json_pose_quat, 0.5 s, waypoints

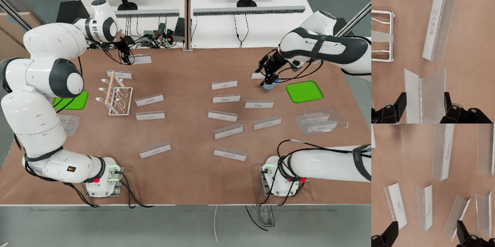R 476 -394 248, -3 25 -97, -100 -8 1, 88. L 704 411 166, -1 -3 -100, 100 7 -1, 60. Camera -53 22 936, 35 1 -94, -1 -100 -1
{"right": {"position": [0.476, -0.394, 0.248], "rotation": [0.080, -0.729, 0.673, 0.096], "gripper": 0.088}, "left": {"position": [0.704, 0.411, 0.166], "rotation": [0.007, 0.680, 0.733, -0.013], "gripper": 0.060}}

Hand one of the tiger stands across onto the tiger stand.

{"right": {"position": [0.479, -0.175, 0.267], "rotation": [0.076, -0.706, 0.699, 0.081]}, "left": {"position": [0.599, 0.228, 0.195], "rotation": [-0.003, 0.696, 0.718, 0.000], "gripper": 0.020}}
